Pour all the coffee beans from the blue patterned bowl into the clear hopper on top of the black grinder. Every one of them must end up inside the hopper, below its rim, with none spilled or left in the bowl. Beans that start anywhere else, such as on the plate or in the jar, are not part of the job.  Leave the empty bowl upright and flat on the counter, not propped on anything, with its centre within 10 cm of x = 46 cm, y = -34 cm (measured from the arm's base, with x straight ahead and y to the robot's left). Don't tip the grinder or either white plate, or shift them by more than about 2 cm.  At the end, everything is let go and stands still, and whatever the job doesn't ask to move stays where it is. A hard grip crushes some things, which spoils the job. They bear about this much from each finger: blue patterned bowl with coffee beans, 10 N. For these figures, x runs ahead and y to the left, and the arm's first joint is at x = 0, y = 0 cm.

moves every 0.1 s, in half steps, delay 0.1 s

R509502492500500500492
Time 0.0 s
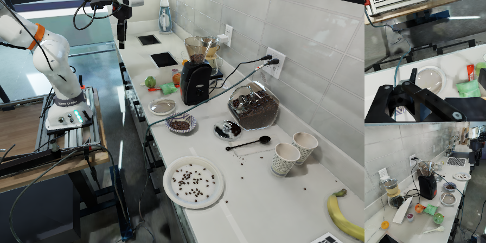C540 R435585477484599504489495599088e329514452

R519504483501500498492
R540512463506506497493
R560518444512510495500
R565520438515510495500
R570526434517512494490
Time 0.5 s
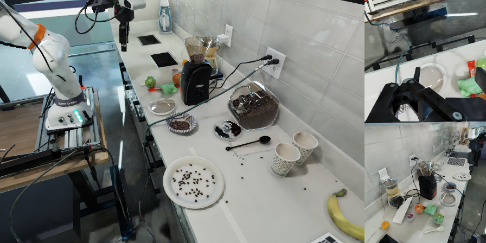C540 R438587473485599508493491599080e331513452

R573528433518512492490
R576530433521514491492
R558520451516510493500
R559524453517512494500
R563528455521514491500
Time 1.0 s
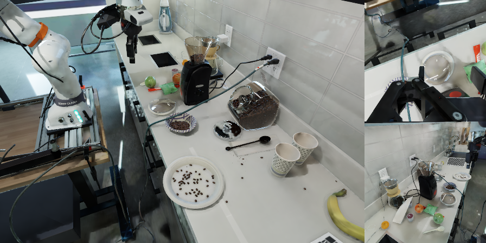C540 R448593461489598519500481598069e337510452

R569534448524516491500
R555526456518512492500
R556530454518512492489
R562534453521512491489
R569542445524516491491
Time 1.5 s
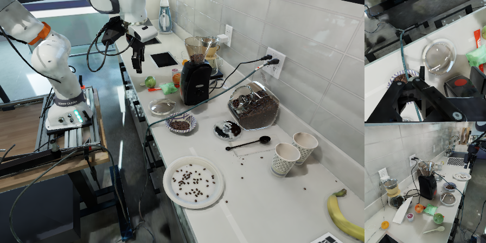C540 R457599454495595531507470595064e344508451

R555534453517512494500
R556540451516512493500
R557544452518512492500
R563552446522516490500
R551540455516512493500
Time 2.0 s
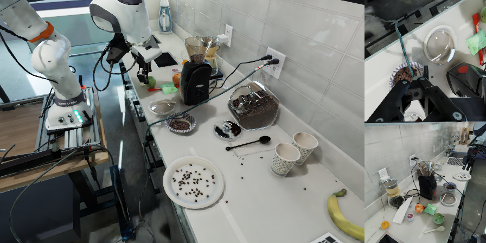C540 R464607446502590543514457589059e355506450

R555546453514512492489
R558550455517512491489
R564560449520514489491
R551548455514510492500
R551556451511512493500
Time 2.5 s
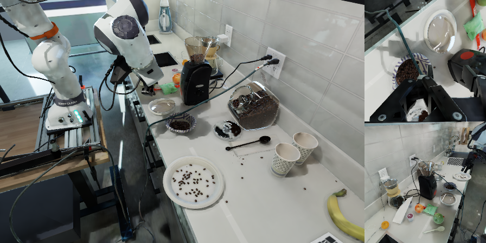C540 R470616438511584554519445581048e368505450

R555560453513512494500
R558568451517514491500
R545554459513510494500
R539562456515508495500
R539564456517510494500
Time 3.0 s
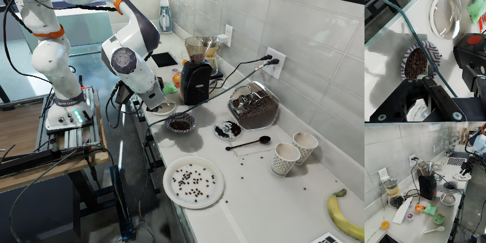C540 R477627431520578560524437574048e387508452

R542572451521512491500
R531556458515510495500
R528560463514508496500
R529556473512506495500
R532552477513504494500
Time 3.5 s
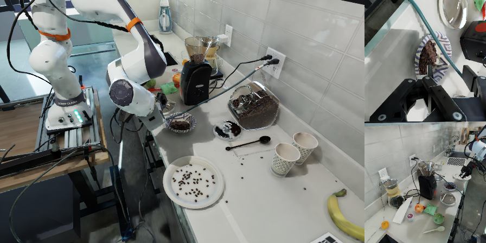C540 R481639425526571565527430566048e404515452

R529548478513504494500
R525542480510504494500
R523530483509502496500
R520522489507502495500
R521514491506500494500
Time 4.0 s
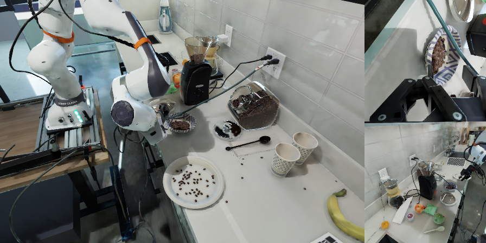C540 R483648422529568568529426561048e414521450

R518512492503500495500
R517512494503500495500
R516512493503500495500
R516512493503500495500
R515508495503500495500
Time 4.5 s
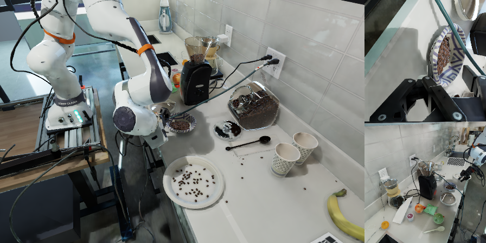C540 R484651421529567568529426561048e417524449

R515502495505500496500
R514498496505500496500
R514494496503500495500
R514494496503500495500
R514494496503500495500
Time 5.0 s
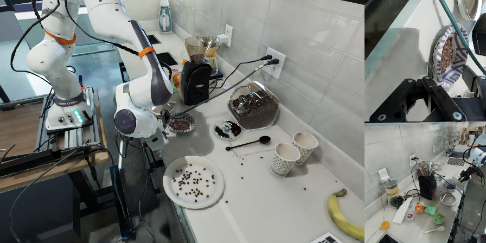C540 R484653421529567568528426561048e418525449

R511494497
R508498498
R503500499
hold
hold
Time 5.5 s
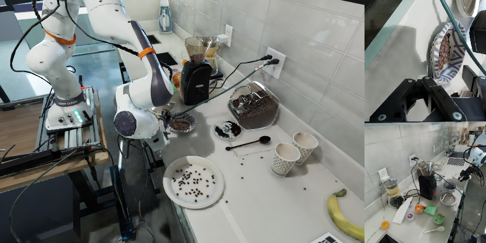C540 R485652421531566569527424560048e419526448

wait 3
R502508501500502500493
R505516503500502500493
R508534509500502500494
R511548513
R512554519499502502488
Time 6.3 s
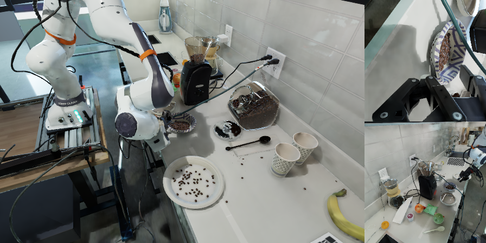C540 R486654422531565570527424559041e420527448

R515554518497502501488
R515548518495502501490
R516542516495500501500
R516536516495500501500
R515530513493502500500
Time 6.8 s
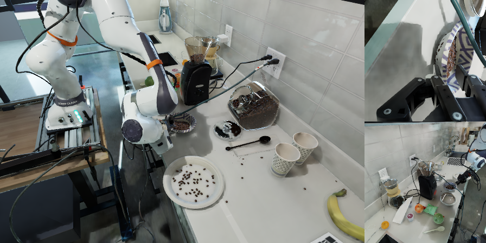C540 R488661427531563571527422557029e424531448

R510524506493502500500
R509522505492502502500
R506520506492502502500
R508520507492502502500
R506518506492502502500
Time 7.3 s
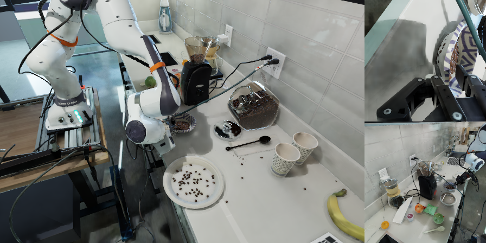C540 R490664430532563571527422557029e425532449

R506520506492500502500
R505520507492500502500
R504518505492500502500
R503516502492502502500
R502514497492502502500
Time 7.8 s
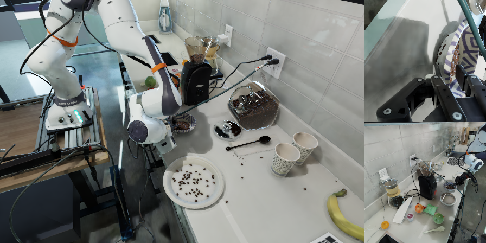C540 R491665432532563571527422557029e426533449

R500512496492502502500
R500512496492500502500
R500512496492500502500
R499510497492500502500
R500506500
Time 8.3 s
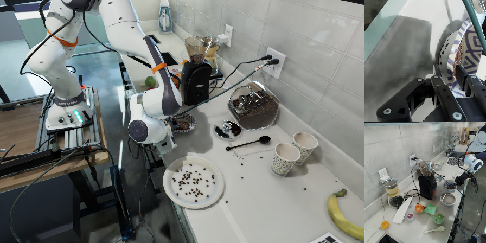C540 R492667432532564570527423558029e426533449

hold
R496500500
R494498499
R494498499
R494498499
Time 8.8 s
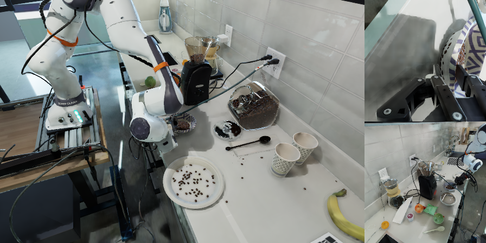C540 R492667432531566568527425560029e427533450

R496496500
R497496501
R501496503
R500496504
R500496504
R501496503
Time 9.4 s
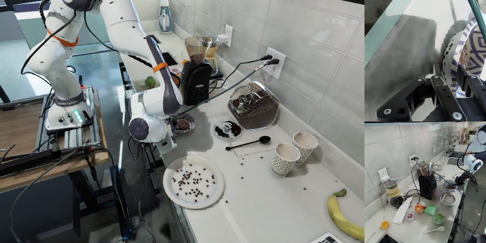C540 R491668431531566568528425560029e427533450

R501494503
R500494500
R500494500
R500496500
R499496502
R499496502
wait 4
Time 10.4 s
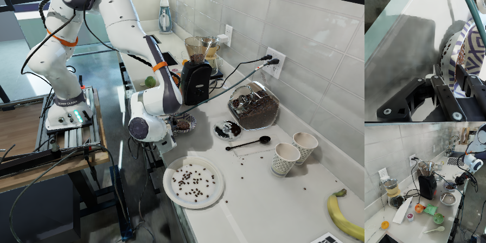C540 R491667432532566568528425560029e426532451

hold
R500500500502500501482
R500500500502500501482
R500500500500500500484
R500500500501500498494
hold
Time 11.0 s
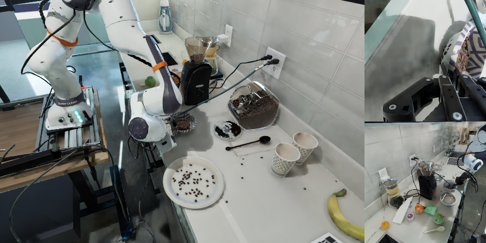C540 R491667432532566568528425559011e426532451

hold
hold
hold
hold
hold
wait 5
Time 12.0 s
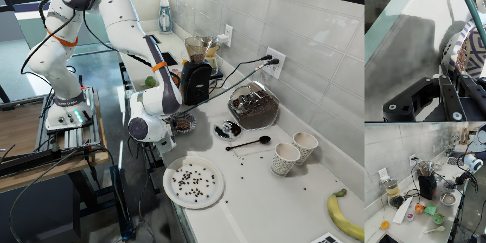C540 R491667431532566568528425559011e426532450

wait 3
R504502500
R506502497
R515500486
R523498476
R534496462498498503500
R541498452
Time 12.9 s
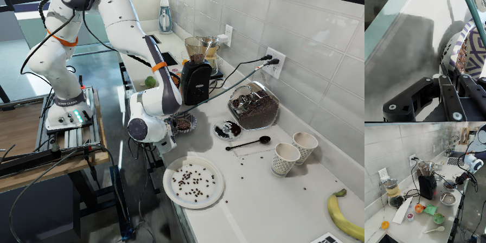C540 R492666431533565569527424559011e426533450

R546500441496498507500
R542504434495498509500
R538498425494496510500
R538492418496496511500
R534464420498494511500
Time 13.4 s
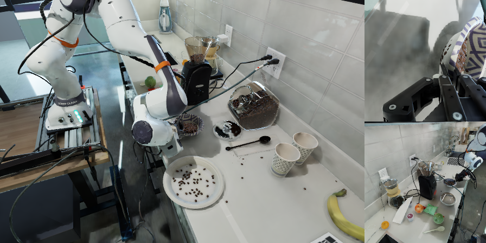C540 R499663422535565567526424560011e427535447

R529440425498494511500
R525408445496494511500
R523382465494496510500
R521360491487496506500
R522346510482498503500
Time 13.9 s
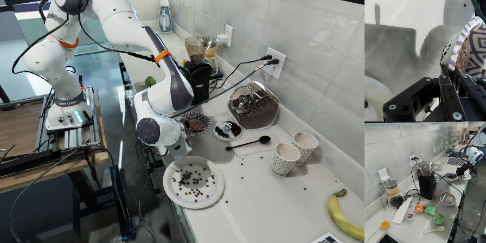C540 R506649410534566567526425561011e425533443

R518342529474498501500
R516344541468500500500
R512352551464502498500
R508356558464504495500
R506360561464504495500
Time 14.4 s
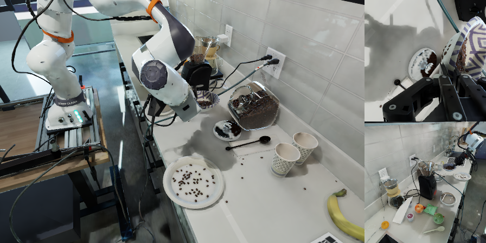C540 R512619414536573558521433571011e410519450

R504362562465506493500
R505364567466506492500
R506364570467506490500
R507368580467506490500
R509372588466504487500
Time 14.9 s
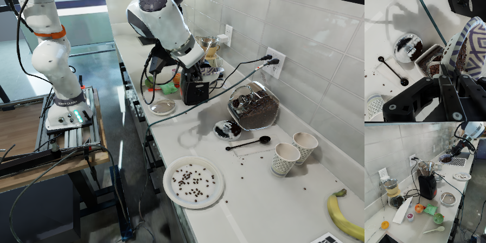C540 R516593426540582542518448584011e389508455

R511382601466504487500
R512390608467504486500
R512412604470506488500
R510432596473506487500
R510448587475506488500
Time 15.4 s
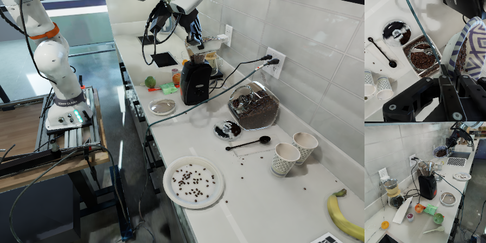C540 R517572446545585526515464592011e373505455

R510468559483506490500
R511474562483506490500
R512478563483504490500
R511478569481504489500
R510480559484504491500
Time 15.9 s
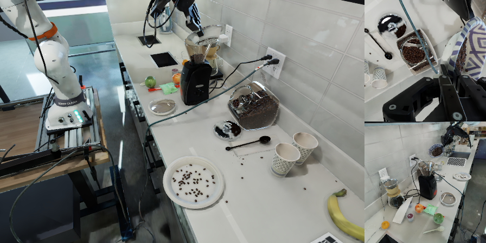C540 R518566458548586518514473595011e368505456

R510484552489504491500
R511488541491504492500
R512490535492504493500
R512492532493504492500
R512492528493504492500
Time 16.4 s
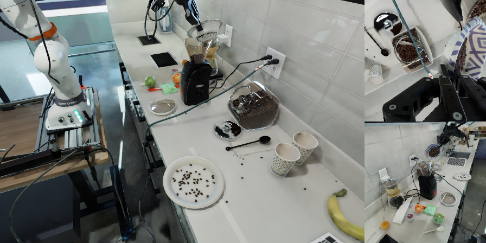C540 R518564469549586512513479597011e367504458

R511492525495504493500
R510492522495504493500
R510492522495504493500
R510492522495504493500
R511492520497504494500
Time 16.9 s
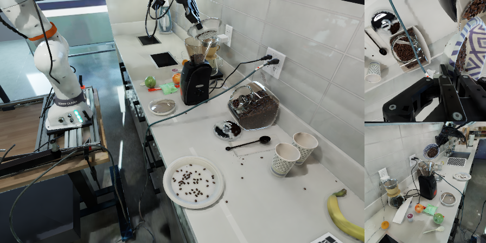C540 R518564473550586510514480597011e367504459

R511492513497504494500
R512494507497504494500
R511494504497504494500
R511494504497504494500
R511494504497502494500
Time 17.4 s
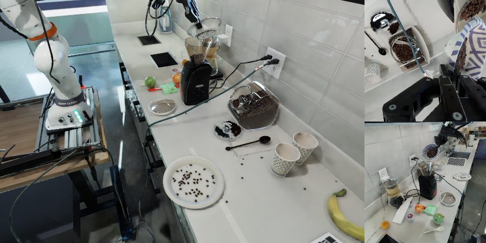C540 R518564475551586510514481597011e367504459

R510494506
R506498506
R503498502
hold
R502500497
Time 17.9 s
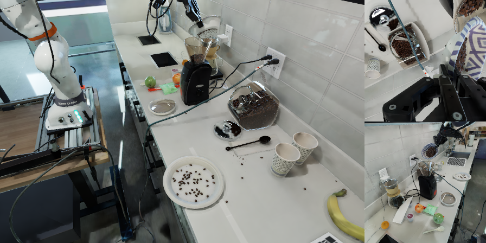C540 R519563476553584508514482597011e367504459

R502500497
hold
hold
hold
hold
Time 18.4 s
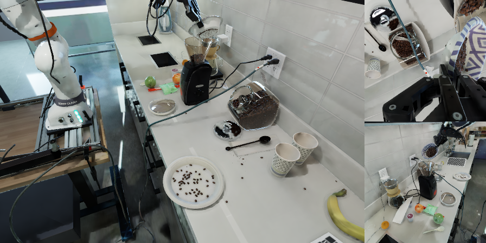C540 R519563475553584508514481597011e367504459

R501500503497500498500
R500500504492500498500
R496504511482500492500
R491506520474500490500
R485510530465500485500
R479510532461500484500
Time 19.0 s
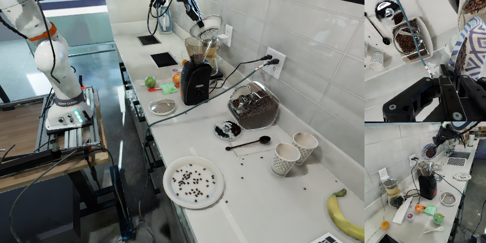C540 R520564477556583500513491599011e366504460

R476508525461502484500
R477506519463502484500
R481502510469502487500
R484502504473502487500
R487500499478504490500
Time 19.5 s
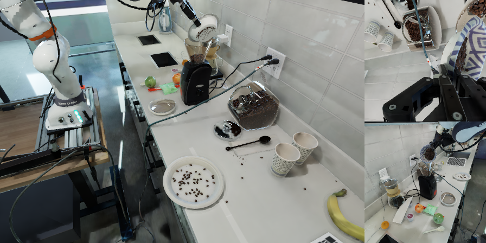C540 R517565484564575482512514598011e364504463

R488498497480504491500
R489498496481504493500
R489498496482504494500
R488496493482506494500
R486496492482506494500
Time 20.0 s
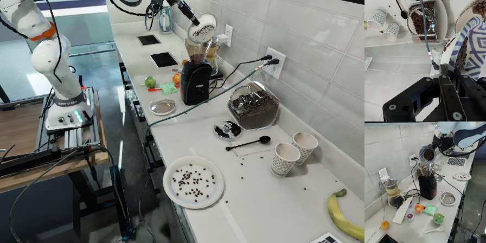C540 R517565488569568475512524596011e363504465

R484496491480508495500
R483496490480508495500
R484494488480508495500
R484494488480508495500
R485494487480508495500
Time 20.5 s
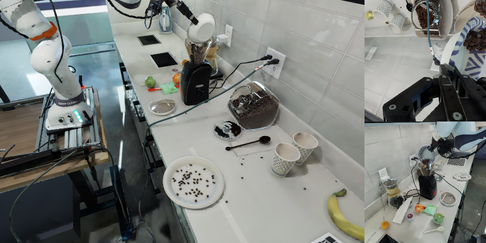C540 R516565490572562469512533594011e362504466

R486494488480510495500
R485494489480510495500
R485494489480510495500
R486494492478508494500
R488496493474508492500
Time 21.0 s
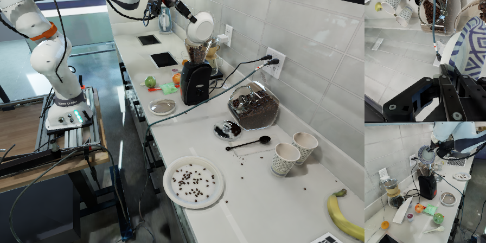C540 R514564493574556462514542590011e362504468

R486498496471508490500
R487498499471508490500
R490500497477510491500
R494502494479510492500
R497504494481510493500
